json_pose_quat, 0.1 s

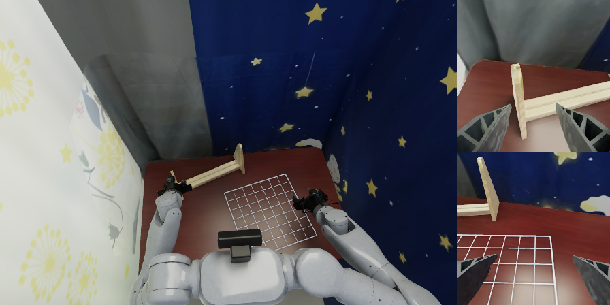R 356 -309 194, 80 20 -57, 24 -97 0, 78. L 435 237 205, 75 4 -66, 11 -99 7, 45. Camera -111 34 1286, 54 -3 -84, -7 -100 -1
{"right": {"position": [0.356, -0.309, 0.194], "rotation": [0.056, -0.880, -0.109, -0.460], "gripper": 0.078}, "left": {"position": [0.435, 0.237, 0.205], "rotation": [0.010, 0.910, 0.067, 0.410], "gripper": 0.045}}

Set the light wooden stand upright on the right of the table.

{"left": {"position": [0.452, 0.245, 0.214], "rotation": [-0.005, 0.925, 0.088, 0.371]}}
